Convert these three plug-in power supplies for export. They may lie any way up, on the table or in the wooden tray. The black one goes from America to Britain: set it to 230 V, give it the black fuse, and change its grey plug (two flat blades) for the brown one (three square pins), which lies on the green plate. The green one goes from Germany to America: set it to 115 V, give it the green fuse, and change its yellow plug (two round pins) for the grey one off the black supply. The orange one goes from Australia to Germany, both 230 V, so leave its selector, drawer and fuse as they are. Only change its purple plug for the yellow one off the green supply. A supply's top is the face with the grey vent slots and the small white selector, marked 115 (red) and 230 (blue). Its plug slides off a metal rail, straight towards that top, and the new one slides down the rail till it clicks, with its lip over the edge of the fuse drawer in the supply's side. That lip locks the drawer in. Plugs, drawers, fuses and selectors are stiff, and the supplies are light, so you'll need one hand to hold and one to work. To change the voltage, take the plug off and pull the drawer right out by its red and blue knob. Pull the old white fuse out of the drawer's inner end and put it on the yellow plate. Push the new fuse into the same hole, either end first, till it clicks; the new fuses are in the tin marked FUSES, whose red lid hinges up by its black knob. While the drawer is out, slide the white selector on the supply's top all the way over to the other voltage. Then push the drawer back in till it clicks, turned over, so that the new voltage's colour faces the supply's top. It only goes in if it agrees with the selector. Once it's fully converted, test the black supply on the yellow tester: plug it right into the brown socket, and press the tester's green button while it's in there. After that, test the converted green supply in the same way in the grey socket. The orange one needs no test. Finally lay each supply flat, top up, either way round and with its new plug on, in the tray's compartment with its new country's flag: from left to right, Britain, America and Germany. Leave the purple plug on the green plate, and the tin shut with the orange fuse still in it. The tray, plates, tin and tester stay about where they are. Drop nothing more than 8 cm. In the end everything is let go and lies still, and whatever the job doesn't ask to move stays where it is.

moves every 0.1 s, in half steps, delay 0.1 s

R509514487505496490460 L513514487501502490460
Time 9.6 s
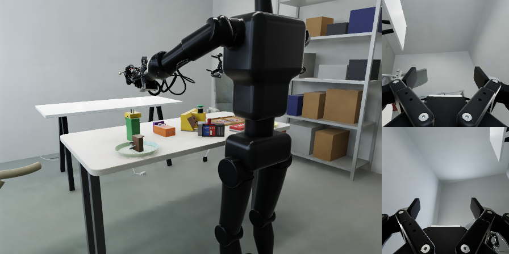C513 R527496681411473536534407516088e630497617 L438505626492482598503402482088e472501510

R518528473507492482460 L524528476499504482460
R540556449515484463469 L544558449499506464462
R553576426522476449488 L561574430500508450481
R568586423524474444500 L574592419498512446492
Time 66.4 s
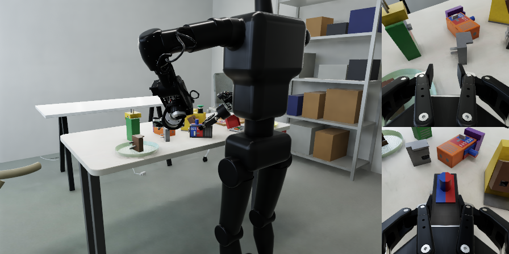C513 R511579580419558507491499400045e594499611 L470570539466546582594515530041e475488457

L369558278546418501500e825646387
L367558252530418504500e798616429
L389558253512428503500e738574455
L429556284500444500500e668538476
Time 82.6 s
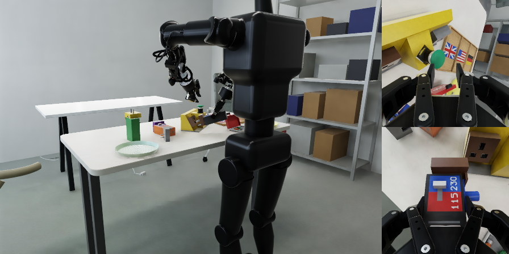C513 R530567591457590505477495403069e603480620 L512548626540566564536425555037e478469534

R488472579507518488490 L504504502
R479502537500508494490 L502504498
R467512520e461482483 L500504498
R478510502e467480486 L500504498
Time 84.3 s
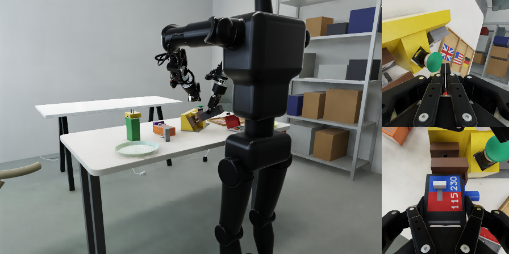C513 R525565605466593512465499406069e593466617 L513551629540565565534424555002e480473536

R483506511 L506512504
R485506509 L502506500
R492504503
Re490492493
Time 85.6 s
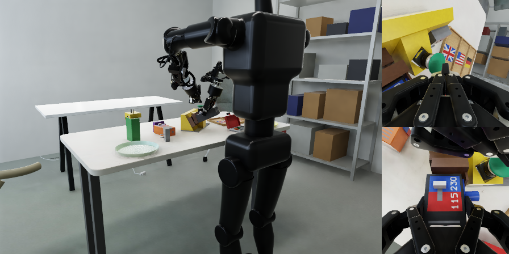C513 R520568607466593513465500406069e587465613 L514553630540565565534424555000e481475537

R496502502e489490491 L500518500
R496500502 L500528500
R496500502 L502530500
R496500502 L502528498
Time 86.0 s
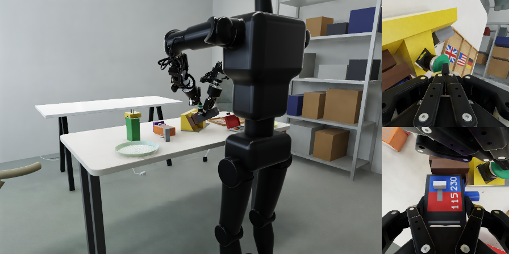C513 R520568607467593512466500406069e585464612 L514556630540564565534424555000e482478538

R496500502 L503532492
R496500502 L501526492e500522496
R496500502 L501526486e498516494
R496500502 L499526484494502502500
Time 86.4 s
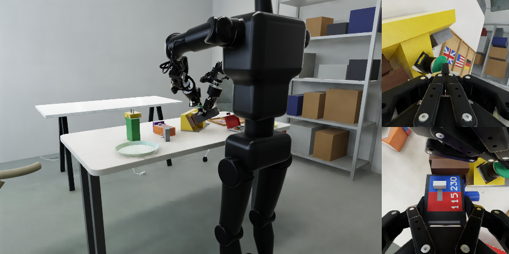C513 R520568607467593512466500406069e585464612 L514557632540562567533422553000e483481538

R496500502 L499524482494502504500
R496500502 L499524484494500504500
R496500502 L499524484494502504500
R496500502 L499524484494502504500
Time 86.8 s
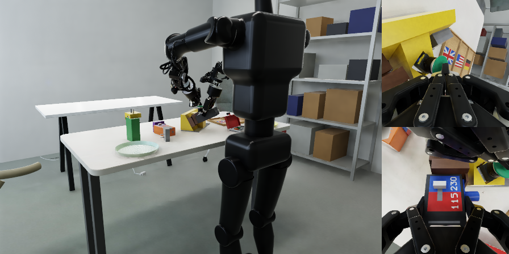C513 R520568607467593512466500406069e585464612 L514557632540562567532422553000e483481538

R496500502 L499524484494502504500
R496500502 L499524484494502504500
R496500502 L499524484494502504500
R496500502 L499524484494502504500
R496500502 L499524484494502504500
R496500502 L499524484494500504500
R496500502 L497500482494500504540
L496474478494502504540
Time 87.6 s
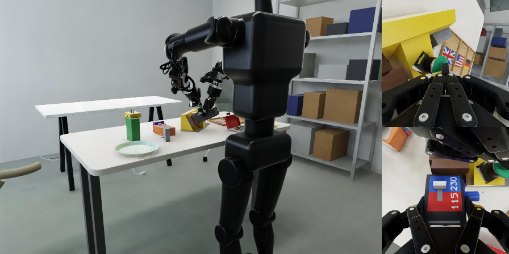C513 R520568607467593512466500406069e585464612 L515557632540562567532422553004e482480537

R496500502 L478456470502496506531
R496500502 L462450465510490507512
R508494497 L436466443529476510500
R521488493 L409486427545462515500
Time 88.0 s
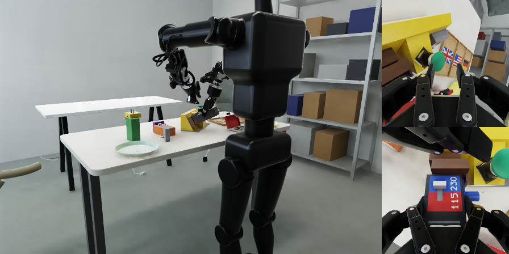C513 R520568607466593513465500406069e586464613 L509548626533559573533420550039e475474530

R541478485 L401514399539454511500
R553474482e524454504 L397516396540448507500
R557460484502498502490e530440502 L397522392534442502500e480602392
R557446494506498504490 L400530389530438498500e500616388
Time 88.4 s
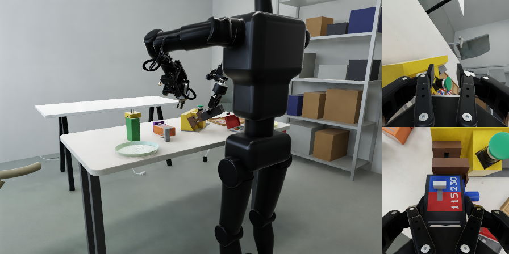C513 R528564604465593512466500406069e590457614 L488547609498532595526409532039e467483512

R525418522511502515490 L398532386528434494500
R495396548516504525490 L398538386525434492500
R490396580518512529490e559428488 L396536386525434490500
R505410593516520527490e559438486 L389542376525428488500e631622379
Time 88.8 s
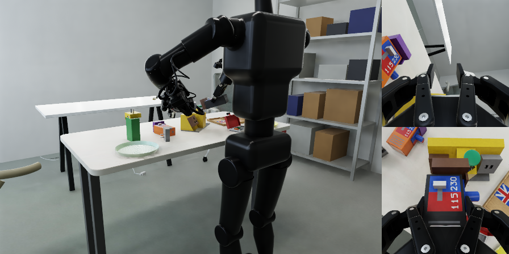C513 R531547609454587520464503407069e600446614 L468550589457511590512402517039e474507489

R522448614514528523490 L404544385521434487500e636598422
R527480622510532523490 L421536402519444489500
R531526625507534519490 L449524434515462493500
R525552622505530516490e500550524 L471516460508476495500e564528499
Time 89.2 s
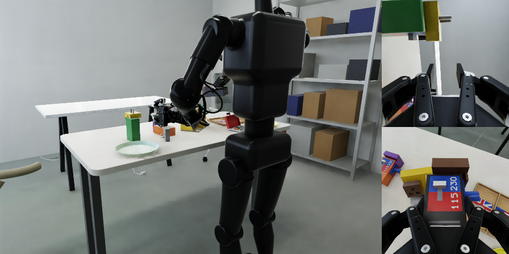C513 R534538632445575538446503416069e610442615 L449555568424502565502400504039e497525474

R530578612503528512490e484566525 L487506483504488498500
R530588606505528508490 L494504494
R542604583502532504490
R551610566500538502490 Le526508496
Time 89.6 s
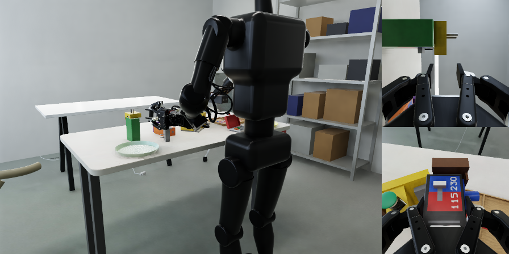C513 R539552655448568552429500429069e608456620 L446557565420501559500400502039e504528474

R549602540498534498490 L498496500e532510496
R542590523496526496490 L498504494
R525570512498516498490
R517554509500510500490
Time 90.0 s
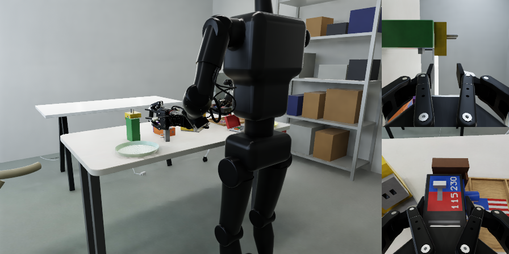C513 R548571663461569561416500446069e605472621 L446557564419501559500400501039e508529473

R506544502 Le534508498
R504542502 Le542510499
R500536500 L500506494
R502530500
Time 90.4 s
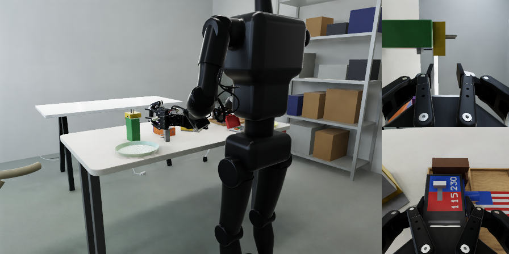C513 R549581664463569562414500448069e603480620 L446557565419501559500400501039e511530473

R502516500
R502504502 Le522504500
Le520504501
hold
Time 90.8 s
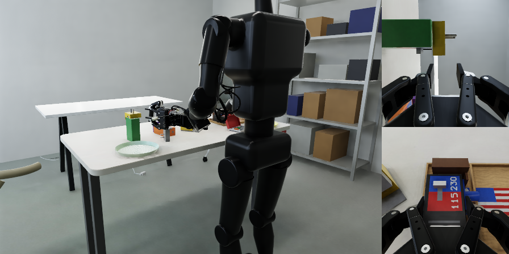C513 R550584664463569562414500448069e603483620 L446557565420501559500400501039e513531473

hold
hold
hold
hold
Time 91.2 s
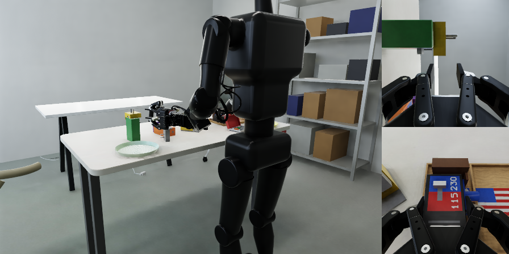C513 R550583664463569562414500449069e603483620 L446557564419501559500400501039e513531473

hold
hold
L481504513
L462510527
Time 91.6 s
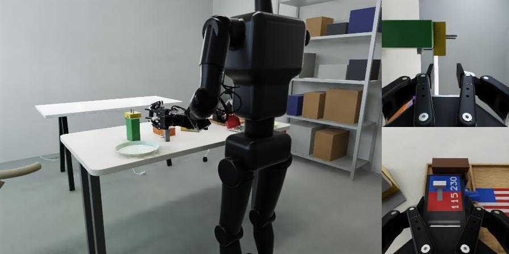C513 R550583664463569562414500449069e603483620 L446557565420501559500400502039e513531474

L450506532
L449502534
L461500519
L473498506
